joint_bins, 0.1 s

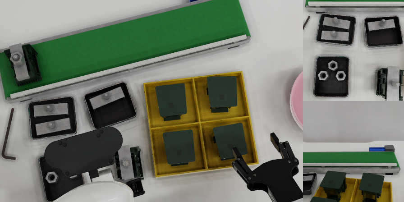R joints -59 115 -135 -106 13 -4 -17, 246 -167 116, 84 11 -53, 13 -99 0, 62. L joints -55 -104 146 114 -42 -97 -102, 236 80 125, 21 1 -98, 4 -100 0, 19. Camera 166 35 950, 23 -5 -97, -22 -97 0

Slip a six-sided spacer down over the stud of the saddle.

128 128 128 128 128 128 128 255 126 126 127 128 128 126 127 0
